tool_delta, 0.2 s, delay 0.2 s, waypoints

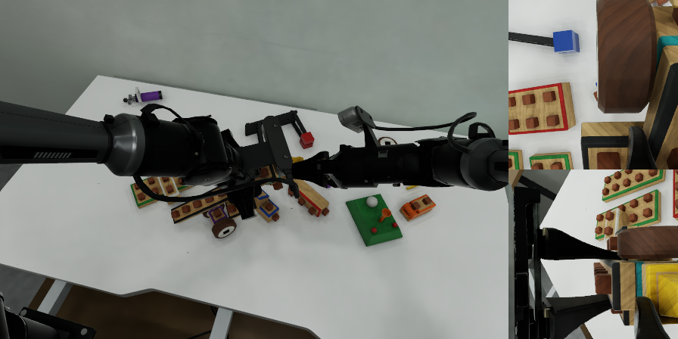R 77 442 306, -84 47 28, 55 72 43, 31. L -10 469 304, 23 90 38, 29 31 -91, 31. Camera 643, 0 82 57, 100 0 0

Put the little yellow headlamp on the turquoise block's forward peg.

R498500504499500500469 L500499500500500500469
